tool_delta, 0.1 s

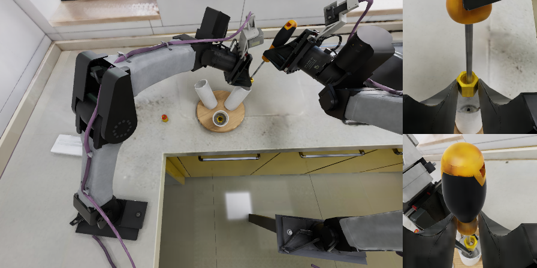R 184 333 404, -61 0 80, 71 45 54, 24. L 138 427 386, 90 43 -1, 7 -17 -98, 24. Camera 555, -4 91 41, 100 5 0

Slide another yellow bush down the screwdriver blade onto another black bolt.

R485504503499498502476 L500500500500500500476
